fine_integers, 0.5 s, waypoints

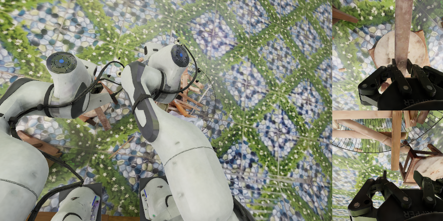R 614 -81 415, 19 27 -94, -79 61 2, 68. L 520 133 357, -1 -1 -100, -44 90 0, 29. Camera 338 -24 1112, 14 -26 -95, -4 -97 26
61420,-8072,41513,-12549,25471,2384,6784,51958,13269,35725,7023,-30469,62,2902

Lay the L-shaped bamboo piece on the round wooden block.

62649,-6524,35230,-12538,25484,2293,6724,42041,9879,35923,11933,-29118,-59,4
